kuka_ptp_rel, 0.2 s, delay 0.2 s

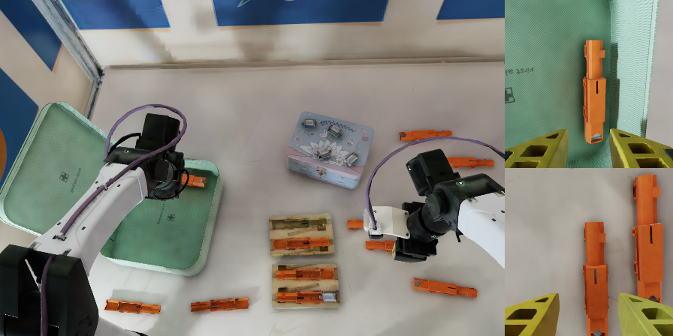R joints 16 88 57 -54 -13 -70, 250 -198 61, -1 24 -97, 100 -6 -2, 37. L joints -9 95 67 -42 -11 -90, 372 281 91, 36 14 -92, 93 -12 35, 27. Camera 11 7 856, 45 11 -89, 5 -99 -10

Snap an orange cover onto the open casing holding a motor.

R: PTP_REL {A1 -0.01, A2 -0.06, A3 -0.10, A4 0.14, A5 0.00, A6 0.30}
R: GRIP(37.5)
L: PTP_REL {A1 -0.02, A2 0.02, A3 -0.18, A4 0.09, A5 -0.01, A6 -0.02}
L: GRIP(26.2)
